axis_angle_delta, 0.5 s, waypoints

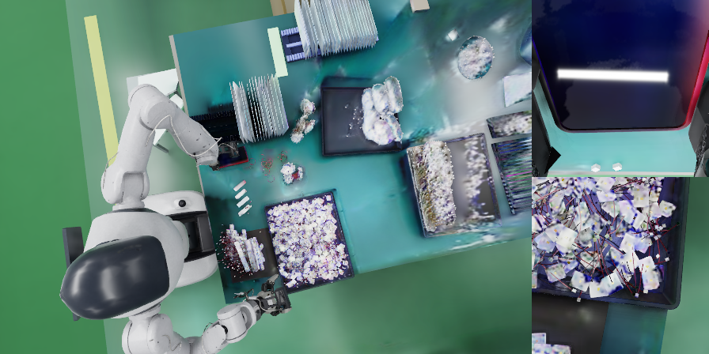R 453 -238 212, 79 13 -61, 16 -99 0, 121. L 250 347 10, 1 1 -100, 5 -100 -1, 72. Camera 440 71 1373, 2 12 -99, 98 -19 0

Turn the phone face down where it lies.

left position: -1.2 0.0 0.0; rotation: 0.01 0.06 -1.00 5.1; gripper: 6.2
